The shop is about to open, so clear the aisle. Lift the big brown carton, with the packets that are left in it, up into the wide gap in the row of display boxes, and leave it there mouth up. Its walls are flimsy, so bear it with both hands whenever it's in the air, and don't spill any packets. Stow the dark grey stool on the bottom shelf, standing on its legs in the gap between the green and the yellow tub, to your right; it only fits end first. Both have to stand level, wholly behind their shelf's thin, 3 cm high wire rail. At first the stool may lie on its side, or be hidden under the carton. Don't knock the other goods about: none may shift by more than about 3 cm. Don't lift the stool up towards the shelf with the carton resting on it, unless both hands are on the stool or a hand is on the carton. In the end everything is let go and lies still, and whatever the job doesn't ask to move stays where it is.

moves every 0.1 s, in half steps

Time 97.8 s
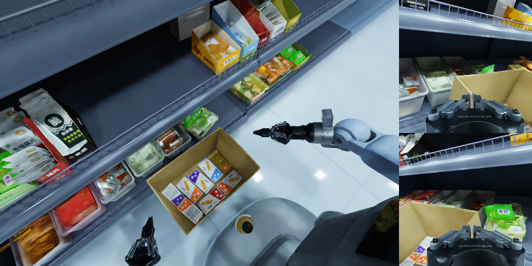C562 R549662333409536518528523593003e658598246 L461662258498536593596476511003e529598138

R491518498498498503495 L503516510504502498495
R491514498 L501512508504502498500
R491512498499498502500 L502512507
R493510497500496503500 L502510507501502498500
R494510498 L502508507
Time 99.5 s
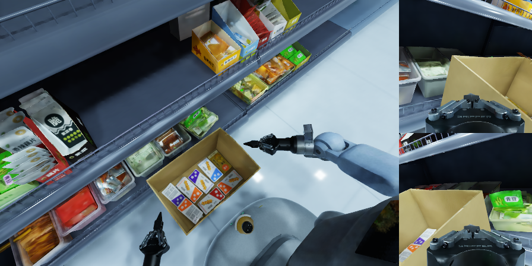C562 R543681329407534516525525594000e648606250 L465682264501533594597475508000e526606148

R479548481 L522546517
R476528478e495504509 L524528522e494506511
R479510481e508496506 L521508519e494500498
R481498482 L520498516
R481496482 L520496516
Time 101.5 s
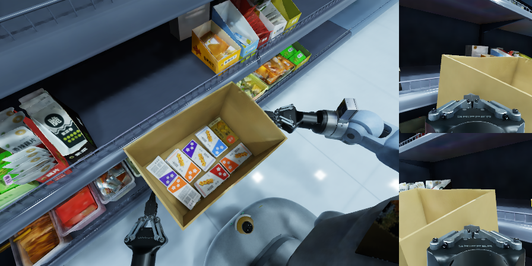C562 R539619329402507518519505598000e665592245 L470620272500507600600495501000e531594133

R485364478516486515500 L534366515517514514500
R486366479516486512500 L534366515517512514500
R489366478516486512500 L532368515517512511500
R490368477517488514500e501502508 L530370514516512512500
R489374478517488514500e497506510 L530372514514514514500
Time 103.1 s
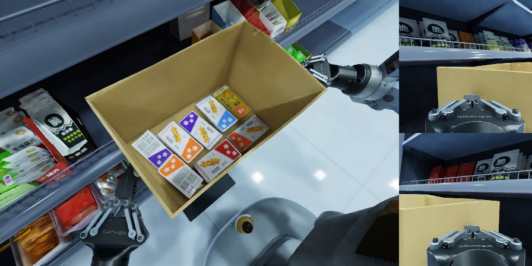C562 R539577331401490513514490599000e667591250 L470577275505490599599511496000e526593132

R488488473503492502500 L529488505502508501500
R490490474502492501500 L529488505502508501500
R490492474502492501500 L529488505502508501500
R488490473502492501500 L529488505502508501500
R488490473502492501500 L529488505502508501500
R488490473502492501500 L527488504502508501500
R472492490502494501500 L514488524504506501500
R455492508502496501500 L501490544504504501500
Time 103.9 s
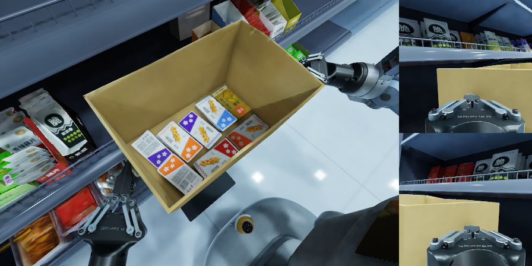C562 R537577334401490514515489598000e666592253 L468577277504489599599511497000e524595134

R444492519500498503500 L491494559503502500500
R440492521500500503500 L488492562501502498500
R438492520502498501500 L490492564501502498500
R438490520499498502500 L492492565501502498500
R438490520499500502500 L493490566501502498500
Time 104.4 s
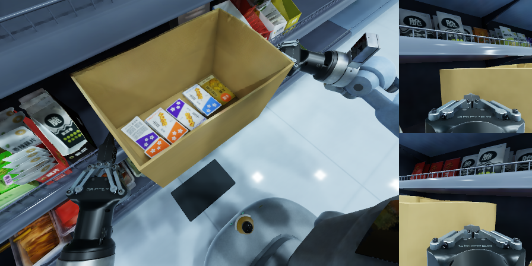C562 R525577348403490522522491597000e658600265 L456577291496490599599509505000e513603145

R437490518499498502500 L493490566501502498500
R454490499 L509490546
R454490499500496500500 L511490547501506498500
R441496509498498499500 L501494560501504498500
R433488516499496502500 L496490569502502497500
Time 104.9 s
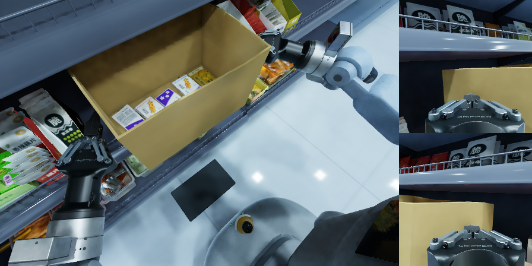C562 R515577360404492527528492596000e649604275 L446577303490491599599509511000e505608157

R450490498500494503500 L513492548502506497500
R452492500500494503500e458516523 L517492549502508497500
R440496508499494502500 L504496562501506498500
R433492516498496503500 L499492571501506498500
R448492497499494502500 L514492552501508498500
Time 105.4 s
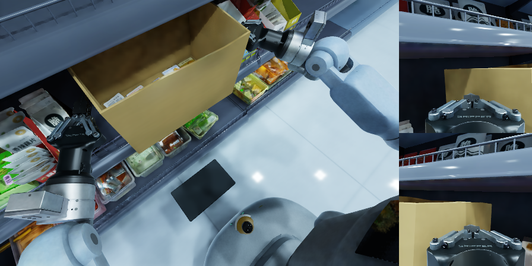C562 R506577371406492532532493594000e637608284 L437577314485492599599507515000e498610169

R447494496499492502500 L514494552502508497500e486510550
R438496507499494502500 L506498563502508497500e481510562
R431494516499494502500 L501494572501508498500
R447496496499492502500 L516492554501508498500
R446496498499492502500 L518494555502508497500
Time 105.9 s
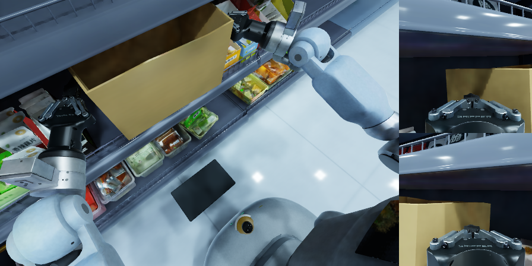C562 R497577381406492534535494594000e628608293 L428577324482492598598506519000e492611181

R435498507497494500500 L508498567501508498500
R428494514 L500496577501508498500
R444494493500492503500 L516492557501508498500
R444500496499492502500 L519498556501508498500
R433506508497494500500 L511504570501508498500
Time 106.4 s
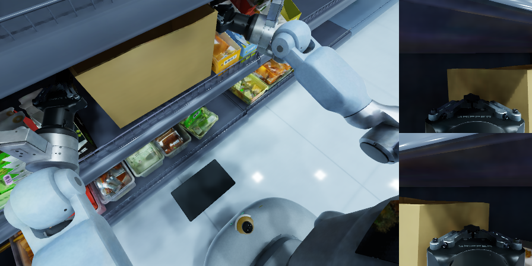C562 R488578393408493537538495592000e618607300 L419579335479493598597506521000e487610192

R429502512 L506502576502508497500
R440524495500492500500 L515520561501508496500
R453540483498492499500 L527538547500510497500
R460534470496490499500 L537532534498510499500e492496507
R468522467499490502500 L543524527501512498500e491496498
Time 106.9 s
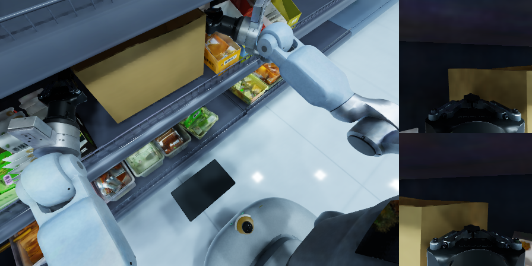C562 R482585400408495540540496592000e611606304 L413585343477495597597504523000e484608199

R470518463500488503500 L544520522501512498500
R470526461498488499500 L541528520498510499500
R472518462500490500500 L541516520500510500500
R474510462499490502500 L540514517500510500500
R474512462499490502500 L540512517500510500500
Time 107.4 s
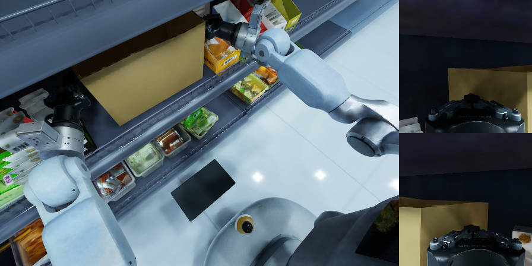C562 R482591400408496539539497592000e610606303 L413591343477496597597503523000e483608198

R476510463499490502500 L540510517501512498500
R476508463500490500500 L540510517501510498500
R476508463500490500500 L539510516500510500500
R476510463500490500500 L537512514500510500500e493498492
R477514464500490500500 L537516514500510500500e493496492
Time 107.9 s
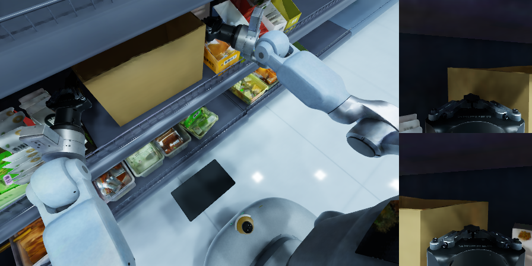C562 R482592400408495539539496592000e610606303 L413592343479494598598503521000e483607197

R477514464500490500500 L536516516498508499500
R476512466498490499500 L536516516497508498500
R476512466498490499500 L536516516497508498500
R476512466498492499500 L536514516498508499500
R477512464498492499500 L537514514498508499500
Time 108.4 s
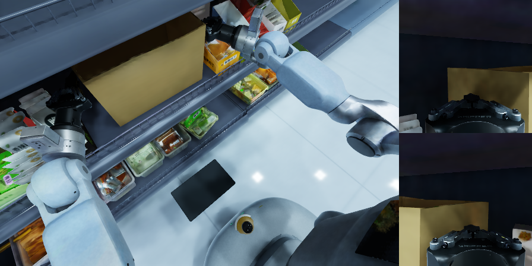C562 R482592400408495538539496592000e610606303 L413592343479494598598503521000e482607197

R477512464498492499500 L537514514497508498500
R477512464498492499500 L537514514497508498500
R476512466498492499500 L537514514497508500500
R476512466498490499500 L537514514497508500500
R477512464498490499500 L537514514498508499500
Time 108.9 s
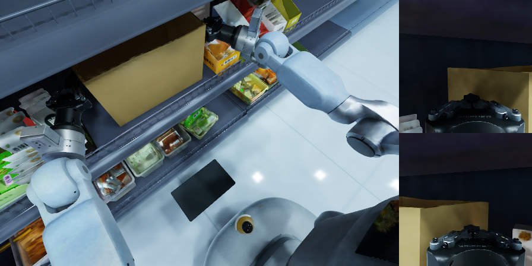C562 R482592400408494538539496592000e610606303 L413592343479494598598503521000e482607197

R477512464497492498500 L537514514498508499500
R477512464497492498500 L537514514498508499500
R477512464498492499500 L539514516497508498500
R477512464498490499500 L539514516497508498500
R477512464498490499500 L537514514498508499500
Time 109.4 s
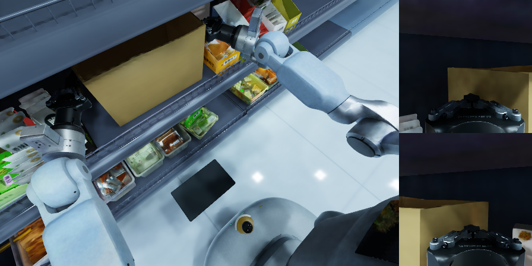C562 R482592400408495539539497592000e610606303 L413592343479494598598503522000e482607197

R477512464498492499500 L537514514498508499500
R477512464498492499500 L539514516498508499500
R477512464498490499500 L539514516498508499500
R476512466498490499500 L537514514498508499500
R492512478498492499500 L523514503498508499500
R507510491498492499500 L509512492497508498500
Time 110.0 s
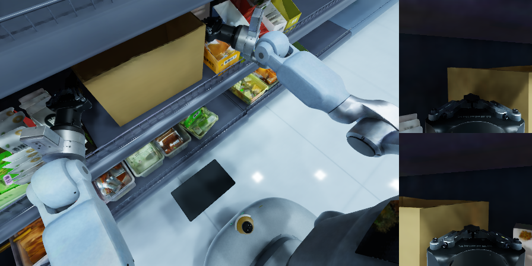C562 R482592400407495537537497593000e611606303 L413592343480494598598503520000e482607196

R524508502498492499500 L495512481497508498500
R537506517 L477508471
R551502500 L488502454
R556500468498502496500 L511498445
R549500452 L527500450497500498500
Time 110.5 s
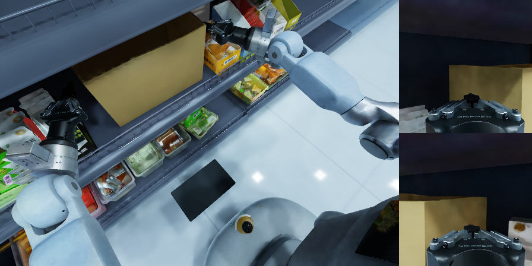C562 R492594396406497534534498594000e620606301 L414593334483496598599502517000e482607188

R546490452 L530498447
R550494450498500499500 L533494442
R552494447 L539498442496500499500
R535492466498500499500 L527500460
R536496465497500498514 L525494459498498499514e529506464
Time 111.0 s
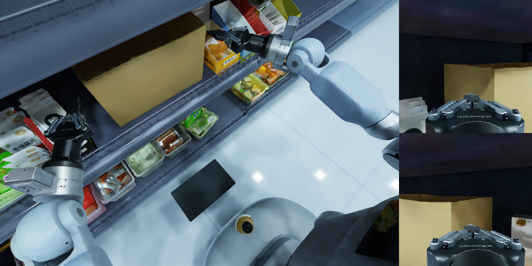C562 R503593385406499534534499594001e632608291 L422593322483499599599501517001e488608175

R548494456498502499506e542504451 L531496448498498499506e537506453
R554496448500502497500e546502442 L537496440498500499500
R533496465 L525498459
R533496465500502497510 L515496456494498498523
R545498454499502494510 L516494441491498498524
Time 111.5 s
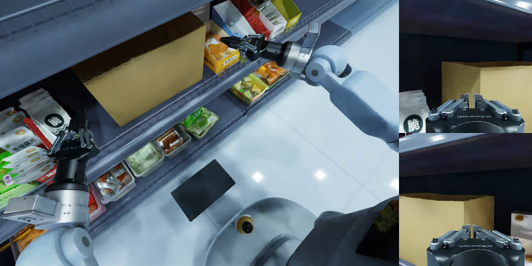C562 R513592375407502536536500593008e641607280 L429592310482502598598500518016e495608164

R552500447498502493507 L517490431490498500517
R536496465 L513494454493498499505
R530510465505498497513 L512490453494498501532
R537526457511496493512 L513492439491498498531
R543538450512496489508 L512490428488498498521
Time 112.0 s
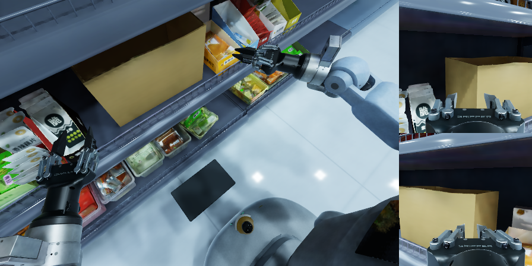C562 R523596364406505535534494594023e652603270 L432590295481509598598499519053e500603151

R528522468508496493500 L509492456493500499506
R515530478511492496508 L511492455493500499531
R512546479518490494508 L513494439490498500530
R514564476517490491505 L514490432489498501521
R513566474520486491507 L515492440490500500523
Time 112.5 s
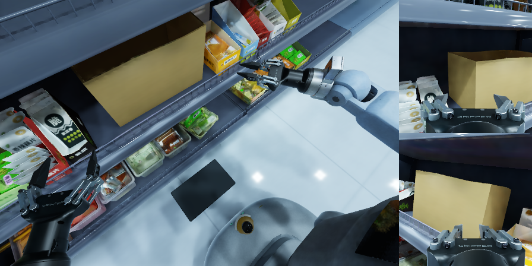C562 R527605356404505527525478594031e657600266 L435588281480517596598500520088e505598140

R510572478524484489506 L511492448491498498518
R508558486517490491500 L507496462493498499512
R507556485518490494507e494504501 L505496484e499478476
R507562478523486493506e492506504 L502498494e489480481
R507556485515490494500
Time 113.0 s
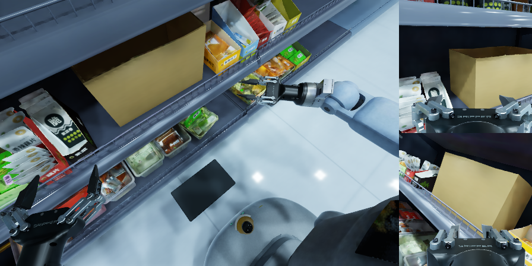C562 R529620351402508517512458590041e657600268 L436587275479521596598500521102e507593134

R507554485518490494507
R506562479525486492506
R507554485516490492500 Le489484488
R506552487518490494507 Le488482486
R507560482525486494507 L502504501
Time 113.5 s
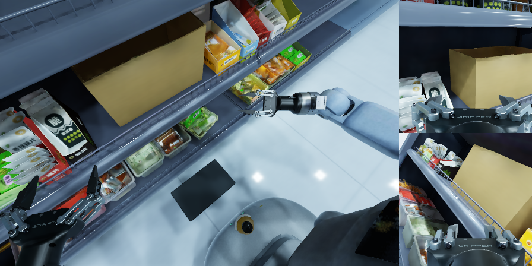C562 R530634345401511507499440580049e656600271 L436587275479521596598501521102e506591132

R506552487518490494500
R506552487516490492507
R506558479523486493506
R507550485517490495500 Le489482488
R516564474520484491507e549392654 Le488482486
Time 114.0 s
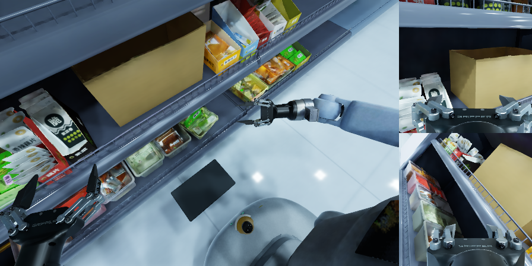C562 R531646342401515500489426567058e661592286 L436587275479521596598501521102e505590131

R512578466524482489506 L501506498
R510562475519486489500
R506554479517488491507
R507558482523486493506e480502525
R505550484517488495500e482500526
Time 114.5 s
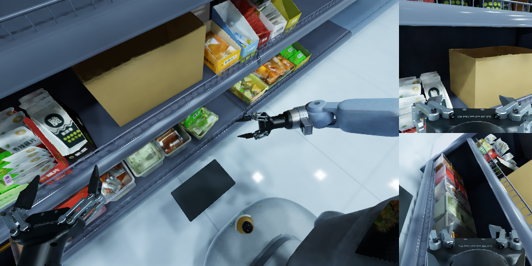C562 R533662335403523490475416549067e660585301 L437587275479521596598501521102e504589131

R507552485518488494507 Le490486490
R508562483525486492506 Le490486490
R506550487518492494500
R506548487519490495507e483498522
R507558482525486494506e478498528
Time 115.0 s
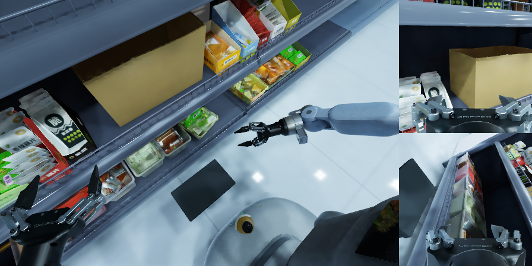C562 R535676330406531485466410528076e655587303 L437587275479521596598501521102e503587130

R507550485519488492500
R507552485519490492507
R506560479523486493506
R505548481517490495500e480504515
R506548487519490495507e479502517 Le493490492
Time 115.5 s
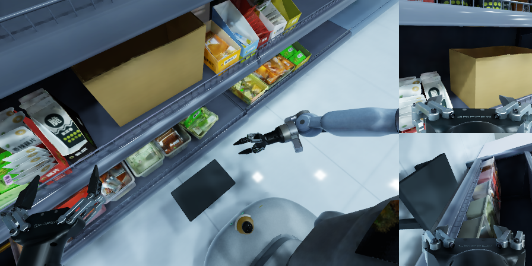C562 R537690326410540481458409506084e650589306 L436587275479521596598501521102e503587129

R509560482525484492506 Le493488492
R505548484518488494505
R504548483519490495507
R507560482525486494506
R505548478517488495500
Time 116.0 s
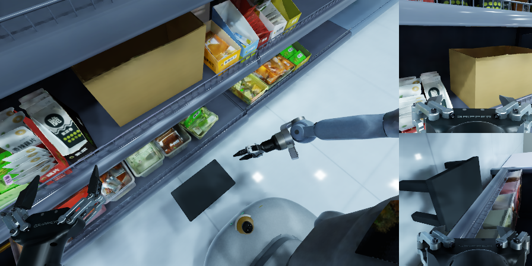C562 R539704320416550479453413483094e645593306 L436587275479521596598501521102e502586129

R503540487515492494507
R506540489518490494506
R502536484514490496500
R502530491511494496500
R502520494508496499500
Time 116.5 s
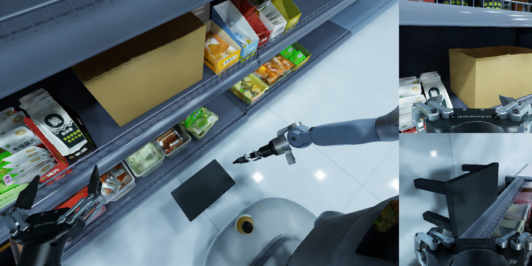C562 R540713318419556480452418469099e642595305 L436587275479521596598501521102e502585129

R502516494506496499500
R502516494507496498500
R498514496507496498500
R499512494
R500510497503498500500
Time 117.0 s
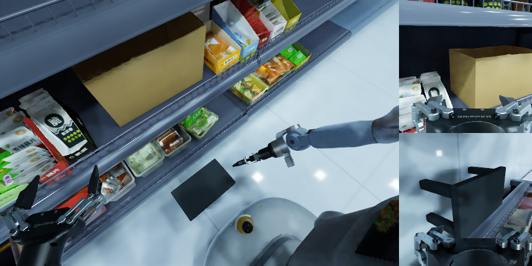C562 R540717316421558480451421464099e640597305 L436587275479521596598501521102e502585128

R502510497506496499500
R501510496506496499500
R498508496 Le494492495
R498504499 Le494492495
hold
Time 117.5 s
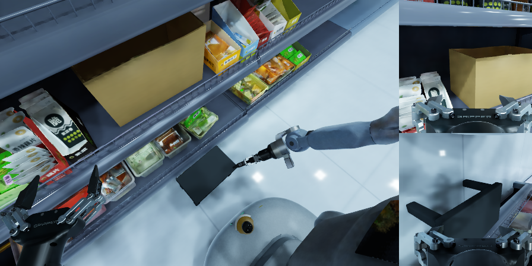C562 R540719316421559481451422461099e640597305 L436587275479521596598501521102e502585128

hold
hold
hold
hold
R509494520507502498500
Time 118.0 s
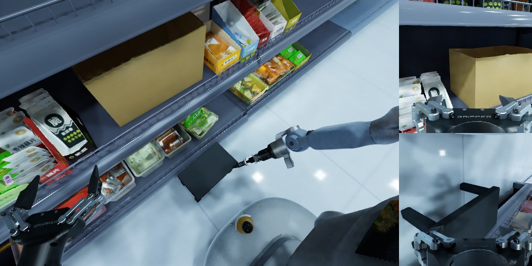C562 R540719316421559481451422460099e639597305 L436587275479521596598501521102e502585128

R520490542514506498500
R511504557517508498500
R494522559517508495500
R481524559515508497500
R468532549511506499500
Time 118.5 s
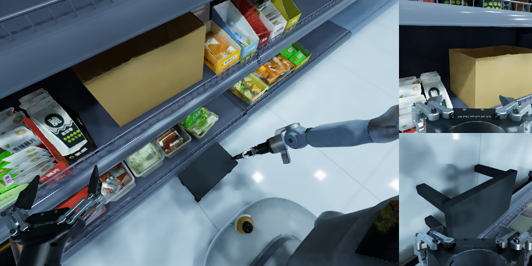C562 R539722330422562494447430452099e637598305 L436587275479521596598501521102e502584128

R460544534510504497500
R465532521506502499500
R470534512
R464546510
R469530501
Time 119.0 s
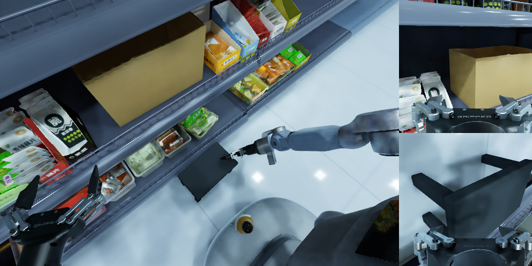C562 R528731332422562497447431451099e619605303 L436587275479521596598501521102e502584128

R478528505
R478536508
R476522501501502498460
R501510508500502497460
R513504510500500497460
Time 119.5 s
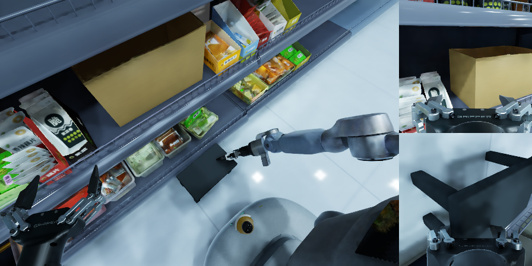C562 R524736333422563497446431451071e608608300 L436587275479521596598501521102e502584128

R500500503500500500460
R502504501501500498460
R502502501501500498460
R502502501501500498460
R495486493496500505490
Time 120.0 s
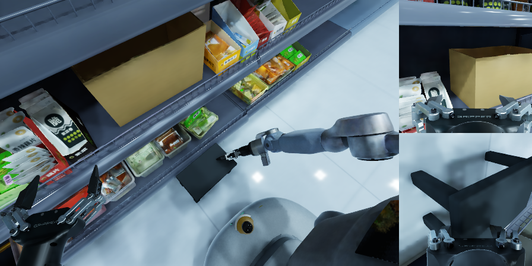C562 R523735333422562497447431451069e608608301 L436587275479521596598501521102e502584128

R490470484490500510490
R483456476485502516460
R480450471483502518460
R482448468483500518460
R481446469484500520460
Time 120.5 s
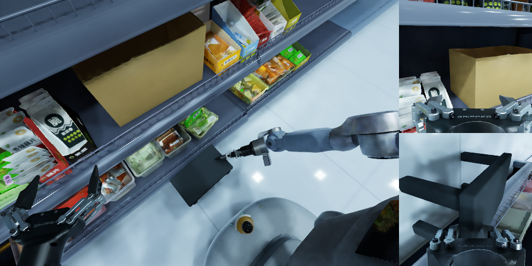C562 R519723327414550490457418461043e615607301 L436587275479521596598501521102e502584128

R480448471484500520460
R484450472483500518461
R486454476485500516464
R487458482486500514467
R497452488494502508470
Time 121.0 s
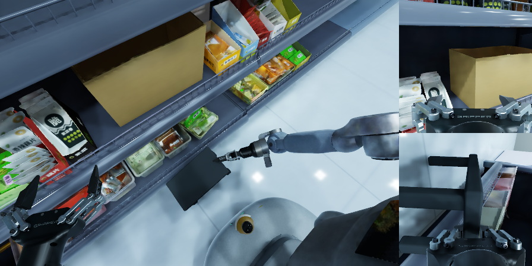C562 R515712320408536484469409472029e619606301 L436587275479521596598501521102e502584128

R505446491498502503472
R526424490499506504473
R530404485498512509473
R544402487497518513490
R553412488499522514490
